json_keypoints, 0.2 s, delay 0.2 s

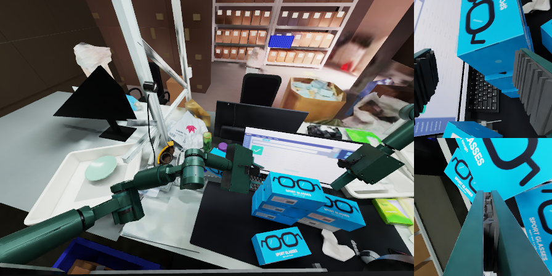R 292 -459 358, -21 43 -88, 69 -57 -45, 0. L 342 -200 348, 13 -80 -58, -85 21 -48, 52. Base. Camera 56 1 830, 71 0 -70, -1 -100 0
{"right": {"points": [317.5, -510.7, 463.2, 285.1, -453.2, 362.5, 298.9, -464.6, 353.5]}, "left": {"points": [325.8, -103.8, 418.0, 311.2, -192.5, 330.8, 372.4, -207.2, 365.0]}, "base": [0.0, 0.0, 0.000]}

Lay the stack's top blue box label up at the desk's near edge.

{"right": {"points": [316.6, -510.8, 457.9, 283.6, -453.5, 357.4, 297.3, -464.9, 348.3]}, "left": {"points": [328.4, -102.8, 411.0, 314.9, -191.3, 323.8, 374.6, -205.6, 357.0]}, "base": [0.1, 0.1, 0.000]}
